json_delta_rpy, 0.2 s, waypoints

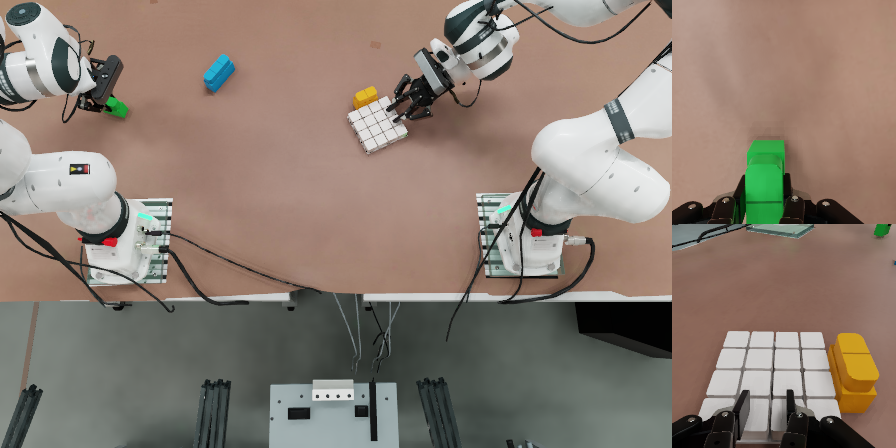R 300 -196 39, -35 75 -56, 91 42 0, 35. L 345 592 51, -1 0 -100, -95 31 1, 31. Camera -289 -20 1163, 24 -1 -97, -2 -100 0

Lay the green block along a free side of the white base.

{"right": {"position": {"x": 0.9, "y": -1.8, "z": -3.9}, "rotation": {"roll": -0.6, "pitch": -0.2, "yaw": -0.2}}, "left": {"position": {"x": 6.5, "y": -35.3, "z": 73.9}, "rotation": {"roll": 0.3, "pitch": -0.9, "yaw": 1.4}, "grip": 0.00}}
